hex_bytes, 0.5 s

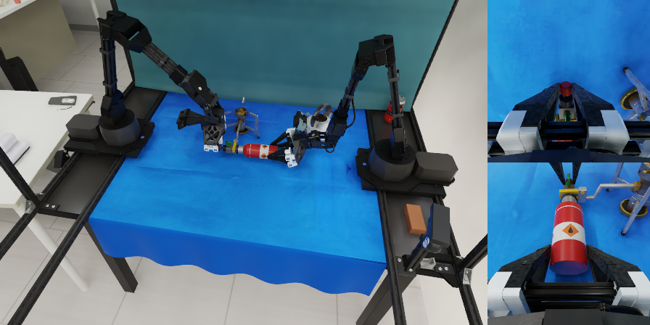R 91 759 831, -93 35 13, 14 0 99, 50. L -99 759 858, 3 99 14, 14 -14 98, 15. Camera 792, -1 70 71, 100 1 0

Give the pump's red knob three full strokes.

804801803806800808DD48B67F97FE800800800FFF
